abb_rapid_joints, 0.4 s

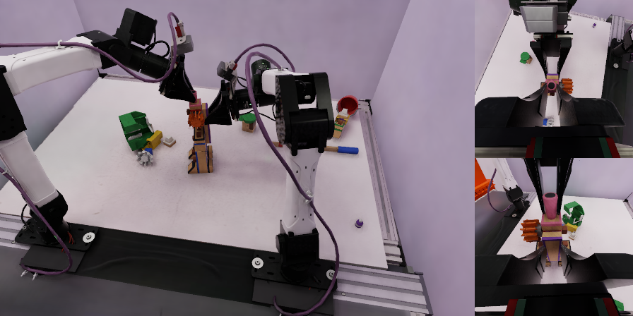R joints 18 110 85 -39 -79 -63, 335 -30 189, -23 96 -15, 97 23 -2, 31. L joints -31 93 87 -32 39 25, 327 6 261, 21 -86 -47, -97 -24 0, 18. Camera -346 -219 727, 70 11 -71, 15 -99 0
T_ROB_R: MoveAbsJ [18.1,110.5,85.0,-38.7,-79.4,-62.8], vmax, fine, tool0;
T_ROB_R: g_MoveTo 31.1;
T_ROB_L: MoveAbsJ [-31.0,92.7,87.1,-31.8,39.3,25.4], vmax, fine, tool0;
T_ROB_L: g_MoveTo 17.7;

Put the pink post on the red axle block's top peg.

T_ROB_R: MoveAbsJ [17.7,112.3,84.9,-38.1,-76.4,-60.8], vmax, fine, tool0;
T_ROB_R: g_MoveTo 19.6;
T_ROB_L: MoveAbsJ [-31.3,93.6,88.0,-33.6,38.8,25.7], vmax, fine, tool0;
T_ROB_L: g_MoveTo 9.1;
